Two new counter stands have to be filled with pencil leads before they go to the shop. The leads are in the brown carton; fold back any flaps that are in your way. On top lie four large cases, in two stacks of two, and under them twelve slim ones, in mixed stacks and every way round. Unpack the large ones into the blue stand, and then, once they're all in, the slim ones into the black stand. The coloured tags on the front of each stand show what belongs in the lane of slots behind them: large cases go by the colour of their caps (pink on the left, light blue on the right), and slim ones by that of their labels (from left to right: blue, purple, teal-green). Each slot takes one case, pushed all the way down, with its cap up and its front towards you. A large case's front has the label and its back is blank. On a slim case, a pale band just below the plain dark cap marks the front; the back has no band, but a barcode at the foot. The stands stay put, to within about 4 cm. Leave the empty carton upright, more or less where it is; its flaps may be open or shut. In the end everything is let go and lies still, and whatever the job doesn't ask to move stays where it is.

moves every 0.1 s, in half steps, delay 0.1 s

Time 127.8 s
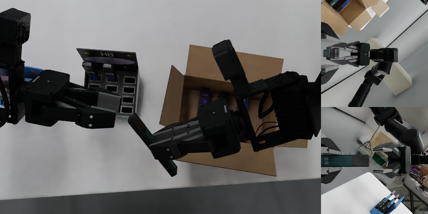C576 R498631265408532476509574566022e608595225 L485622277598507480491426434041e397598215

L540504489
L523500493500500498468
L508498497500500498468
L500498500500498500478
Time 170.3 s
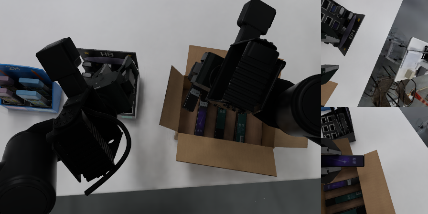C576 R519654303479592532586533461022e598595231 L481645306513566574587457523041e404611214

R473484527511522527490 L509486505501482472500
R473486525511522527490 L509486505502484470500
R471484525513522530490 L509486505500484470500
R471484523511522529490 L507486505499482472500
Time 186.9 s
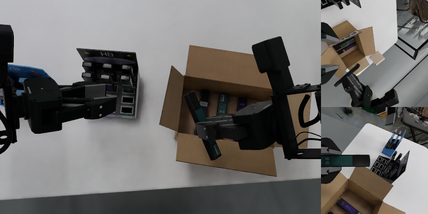C576 R517641274428569505563563546022e615592219 L479632285590539518541436435041e387591206

R456476485507476529490e483526506 L508480485494524479500
R454476484505476529490e481528506 L508480487494524479500
R454478482503476529490 L506480487496522479500
R457480485505478525490 L506482487496520479500
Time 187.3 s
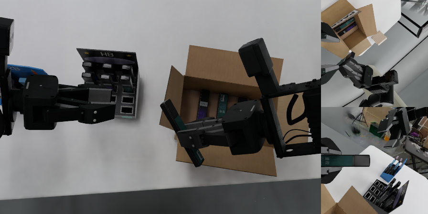C576 R508637269415552492538571558022e612596220 L481627281597524500518429432041e390593210

R465482488506482521490 L505486491496518483500
R471482490504486519490 L505488493497514488500
R484490498501494510490 L502494498499508494500
R486492500501494508490 L500496498499506494500
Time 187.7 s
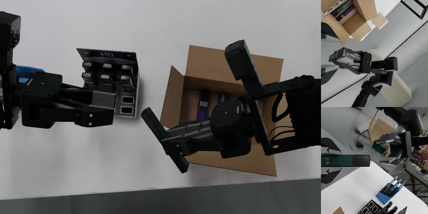C576 R502634267411542484523574563022e609598222 L482624279598515489504427432041e393594213

R486490498503492510490 L502494496499508492500
R484492496503494508490 L502494496499508494500
R486494496501494506490 L502494496499506494500
R485494494501492508490 L500494496499506494500
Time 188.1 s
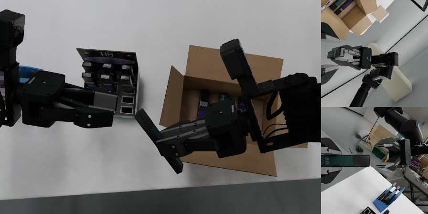C576 R500632266409536480515574565022e608599223 L482623278598509484496426433041e395595214

R486494498501494508490 L502496496499506494500
R488494499501496506490 L502496498500506496500
R494498499
R498498502
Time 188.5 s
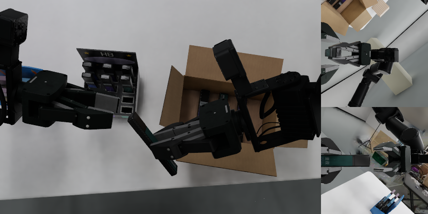C576 R498631265408533477510574566022e607600223 L483622277598506480491426433041e396595215

hold
hold
L514502498
L531504492500500498500
L540504487
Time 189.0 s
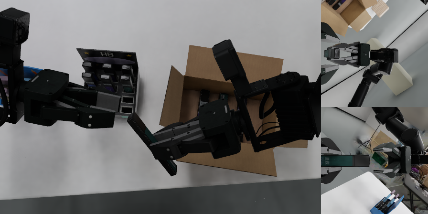C576 R498631265408533477510574566022e607600223 L485622277598506480491426433041e396596216

L540504489
L523498495500500498468
L508496497500500498468
L500498500500498500478
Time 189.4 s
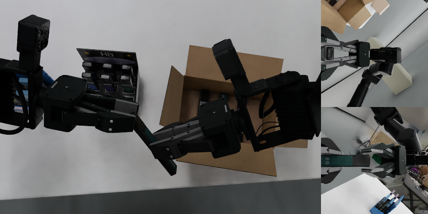C576 R498631265408533477510574566022e607600223 L490623276598506480491426433023e397597216

L500498500500498500488
L500498500500500500488
L500498500500500500488
R498500500500500500518
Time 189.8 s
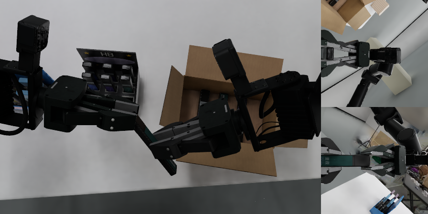C576 R498631265408533477510574566022e606600223 L490623276598506480491426433023e397597216

R500500500500500500518
R500500500500500500514
hold
hold
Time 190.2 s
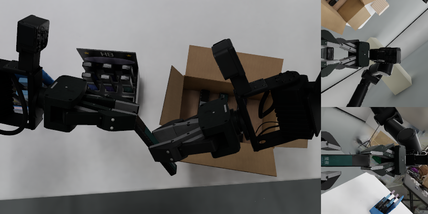C576 R498631265408533477510574566039e607599223 L490623276598506480491426433023e397597216

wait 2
R527492507
R555482513
R570478520
R550496520499510490495 L498504504503488510490
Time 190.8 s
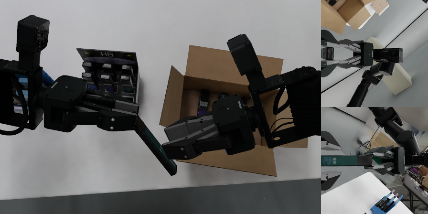C576 R506628267408532476509574566039e610597222 L490623276598506480491426433023e396596215

R532518522496520479495 L493506507506478521490
R522524515495520475500 L491506505505476523490
R522522515495520475500 L494506503505474523490
R522520515497520477500 L494506501505474523490
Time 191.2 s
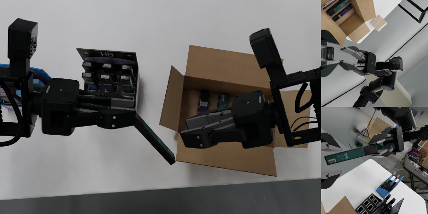C576 R512633272413547490532573560035e613595220 L489625278597523500517429432023e391594210

R522522515497520477500 L494504503505476523490
R523522513495520475500 L494506503505476523490
R523524513495520475500 L494506503505476523490
R524526515495520475500 L494506503503476523490
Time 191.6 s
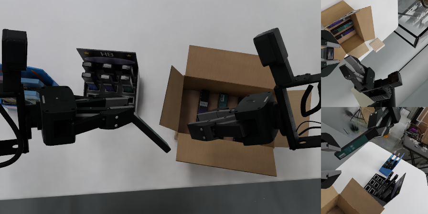C576 R517638275422562501554567551035e614593220 L487627280590540520542437435023e386590204

R524526515495520475500 L493504505505476523490
R522526517497522475500e498506500 L493504505505474523490
R522526517497522477500e498506500 L493504505505474523490
R517524510494520479500 L496504503505476523490
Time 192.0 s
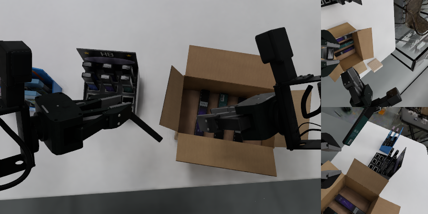C576 R522643279436576511573556539035e614593220 L485628281575554538565449444023e384589202

R519526510495520477500 L496504503505476523490
R517526512495520475500 L496504503505476523490
R517526512495518475500 L498506504505476523490
R517524512497518477500 L500506502505476523490
